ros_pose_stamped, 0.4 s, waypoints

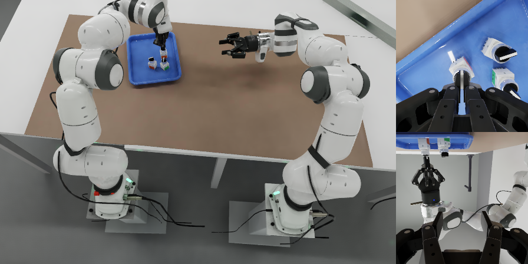R 607 -41 175, -25 97 0, -97 -25 1, 60. L 667 252 89, 1 1 -100, -94 33 0, 6. Camera -283 16 1114, 43 2 -90, 8 -100 2
right_pose: {position: {x: 0.6067, y: -0.0409, z: 0.1754}, orientation: {x: -0.558, y: 0.435, z: 0.559, w: 0.431}}
right_gripper: {position: 0.0600}
left_pose: {position: {x: 0.6670, y: 0.2521, z: 0.0886}, orientation: {x: -0.578, y: 0.816, z: 0.003, w: 0.006}}
left_gripper: {position: 0.0062}

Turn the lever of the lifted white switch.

right_pose: {position: {x: 0.6068, y: -0.0408, z: 0.1756}, orientation: {x: -0.558, y: 0.435, z: 0.559, w: 0.431}}
right_gripper: {position: 0.0604}
left_pose: {position: {x: 0.6724, y: 0.2497, z: 0.0809}, orientation: {x: -0.575, y: 0.818, z: -0.001, w: 0.000}}
left_gripper: {position: 0.0000}
